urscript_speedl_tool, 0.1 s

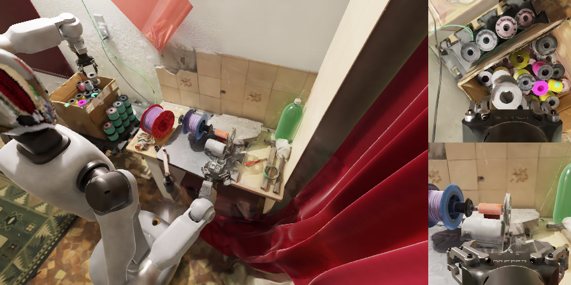R 27 910 575, 27 25 93, 96 0 -28, 102. L -711 721 1059, -13 98 14, -78 -1 -63, 52. Camera 1062, 0 79 62, 100 0 0

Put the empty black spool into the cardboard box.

speedl(in_tool([0.000, 0.000, 0.000, 0.00, 0.00, 0.00]), a=5) # right
rq_move(0) # right
speedl(in_tool([-0.078, 0.169, 0.188, -0.08, 0.23, -0.42]), a=5) # left
rq_move(228) # left
